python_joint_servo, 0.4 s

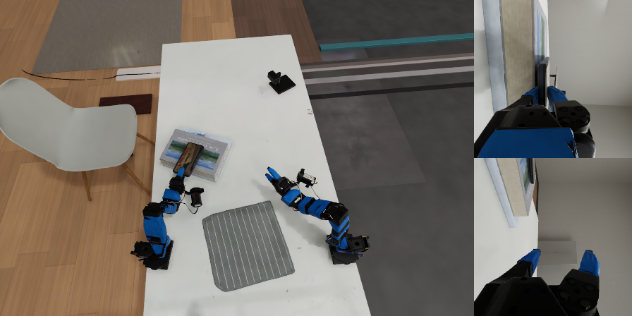R joints 50 21 32 -53 3, 245 -76 131, 73 69 0, 0 -1 100, 49. L joints -86 26 48 -70 3, 295 246 91, 98 -20 -6, 6 0 100, 9. Camera -158 31 997, 48 0 -88, -3 -100 -2
right.servo_j([0.865, 0.370, 0.551, -0.926, 0.044])
right.gripper.move(0.049)
left.servo_j([-1.506, 0.455, 0.836, -1.229, 0.053])
left.gripper.move(0.009)

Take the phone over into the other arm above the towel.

right.gripper.move(0.048)
left.servo_j([-1.405, 0.303, 0.750, -1.038, 0.055])
left.gripper.move(0.000)
